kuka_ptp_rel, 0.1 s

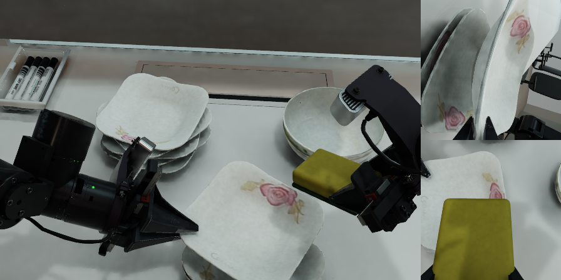R joints 16 75 74 -58 -23 -28, 288 -155 209, 31 51 -80, 78 -62 -9, 47. L joints -25 93 48 -1 50 -52, 286 28 104, 7 -89 -46, 8 -45 89, 9. Camera -25 -28 609, 67 5 -74, 8 -100 0

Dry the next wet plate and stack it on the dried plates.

R: PTP_REL {A1 -0.66, A2 1.16, A3 1.56, A4 -2.14, A5 -0.28, A6 -0.88}
R: GRIP(2.4)
L: PTP_REL {A1 -0.09, A2 0.21, A3 -0.54, A4 0.99, A5 0.11, A6 0.09}
L: GRIP(0.0)
